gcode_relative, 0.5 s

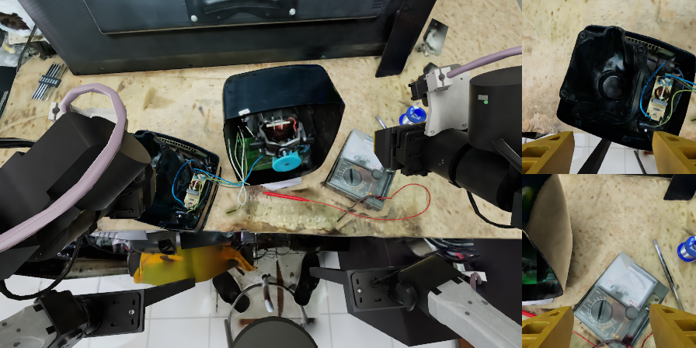R 247 -266 245, 67 4 -74, 11 -99 4, 50. L 212 169 236, 52 8 -85, -6 -99 -13, 51. Camera 75 -26 611, 32 -4 -95, -8 -100 1

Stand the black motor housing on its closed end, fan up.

T1 G91 G1 X-8.0 Y49.9 Z-43.8 A2.0 B-11.1 C1.8 S49.9
T2 G91 G1 X-17.7 Y-114.1 Z-37.0 A-5.9 B-21.8 C-4.2 S49.7
